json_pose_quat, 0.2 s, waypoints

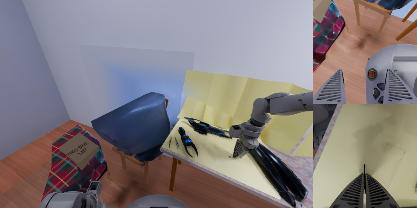R 356 -441 14, 0 7 -100, 100 -10 -1, 2. L 169 283 -166, 32 0 -95, 0 -100 0, 119. Base. Camera -118 24 627, 87 -1 -50, 0 -100 1
{"right": {"position": [0.356, -0.441, 0.014], "rotation": [0.027, -0.740, -0.671, -0.025], "gripper": 0.002}, "left": {"position": [0.169, 0.283, -0.166], "rotation": [0.002, 0.986, 0.002, 0.164], "gripper": 0.119}, "base": [0.000, 0.000, 0.000]}

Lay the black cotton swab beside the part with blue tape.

{"right": {"position": [0.355, -0.441, 0.014], "rotation": [0.027, -0.741, -0.671, -0.025], "gripper": 0.000}}
